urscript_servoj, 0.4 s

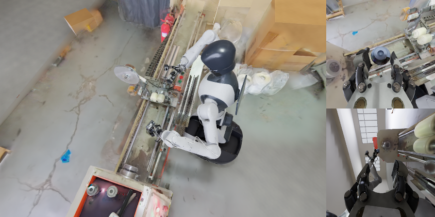R joints -139 60 117 -110 106 -42 18, 418 23 438, 26 96 -9, -3 -9 -100, 65. L joints 129 -44 -158 -120 9 -22 -56, 346 497 449, 82 -17 -54, -20 -98 0, 54. Camera 78 818 1655, 19 -39 -90, -90 -44 0
servoj([-2.4274, 1.0389, 2.0425, -1.9136, 1.8561, -0.7336, 0.3218]) # right
rq_move(117) # right
servoj([2.2576, -0.7724, -2.7587, -2.0940, 0.1592, -0.3908, -0.9831]) # left
rq_move(140) # left

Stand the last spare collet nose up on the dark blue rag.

servoj([-2.4485, 0.9983, 2.0820, -1.9176, 1.8153, -0.6902, 0.3050]) # right
rq_move(116) # right
servoj([2.2163, -0.7300, -2.8804, -2.0397, 0.2963, -0.1148, -1.0919]) # left
rq_move(228) # left
